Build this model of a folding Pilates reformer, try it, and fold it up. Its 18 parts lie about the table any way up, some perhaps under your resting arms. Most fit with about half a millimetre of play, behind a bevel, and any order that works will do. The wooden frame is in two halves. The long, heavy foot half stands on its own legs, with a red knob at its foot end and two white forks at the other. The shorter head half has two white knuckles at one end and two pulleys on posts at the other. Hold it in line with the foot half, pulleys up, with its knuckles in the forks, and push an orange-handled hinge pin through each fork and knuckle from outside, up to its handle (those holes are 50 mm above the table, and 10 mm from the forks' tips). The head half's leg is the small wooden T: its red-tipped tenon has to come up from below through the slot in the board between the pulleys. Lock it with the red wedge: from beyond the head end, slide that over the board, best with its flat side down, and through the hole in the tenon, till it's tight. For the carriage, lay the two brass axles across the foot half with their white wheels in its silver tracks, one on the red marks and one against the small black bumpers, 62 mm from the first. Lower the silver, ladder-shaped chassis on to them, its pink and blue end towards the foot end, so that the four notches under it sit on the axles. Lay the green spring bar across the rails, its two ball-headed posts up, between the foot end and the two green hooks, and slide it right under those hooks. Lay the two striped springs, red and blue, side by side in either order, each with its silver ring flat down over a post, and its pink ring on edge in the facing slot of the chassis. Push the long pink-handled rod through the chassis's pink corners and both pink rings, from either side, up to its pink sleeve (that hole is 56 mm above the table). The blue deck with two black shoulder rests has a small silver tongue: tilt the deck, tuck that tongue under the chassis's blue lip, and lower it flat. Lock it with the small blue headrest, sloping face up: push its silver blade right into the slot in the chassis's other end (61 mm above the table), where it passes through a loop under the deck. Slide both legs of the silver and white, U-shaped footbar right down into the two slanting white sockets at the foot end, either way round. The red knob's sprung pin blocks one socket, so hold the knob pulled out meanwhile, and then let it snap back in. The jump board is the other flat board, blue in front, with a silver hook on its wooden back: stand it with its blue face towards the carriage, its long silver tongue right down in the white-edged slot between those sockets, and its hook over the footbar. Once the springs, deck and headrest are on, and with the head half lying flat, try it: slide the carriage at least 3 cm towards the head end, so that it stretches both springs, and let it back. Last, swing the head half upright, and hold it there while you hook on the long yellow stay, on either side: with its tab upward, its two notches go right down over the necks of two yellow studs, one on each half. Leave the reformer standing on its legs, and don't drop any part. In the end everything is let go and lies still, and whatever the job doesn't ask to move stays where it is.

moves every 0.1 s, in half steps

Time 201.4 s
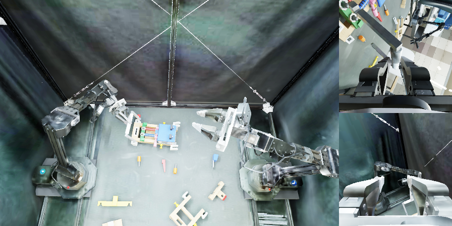C564 R525665328407500537464478410040 L459760360553536423544411488016

R534432509506502517500 L480548531492492511490
R544420510507502521500 L475558534489490514490
R531440509507500516500 L479542527493492510490
R533440507507502516500 L487534518497496506490
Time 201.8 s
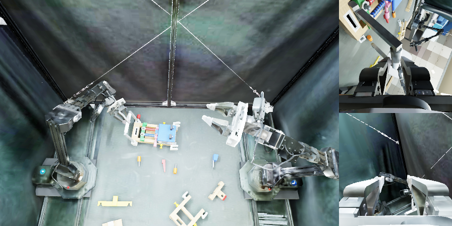C564 R532654330408490538465476409040 L456768364555535424549413496016

R537436506508502517500 L496534510
R547426507508502520500 L497538508
R533446507508502514500 L497528506
R534448506508502514500 L496518504
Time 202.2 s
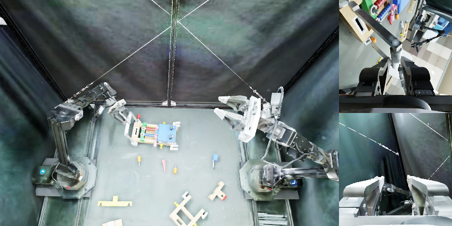C564 R540645331410480539466476409040 L456771365554535424550414496016

R540444503510504516500 L496510504
R551430503511504517500 L496510504
R535448501510502513500 L496510501
R513466513517508500500 L497506503
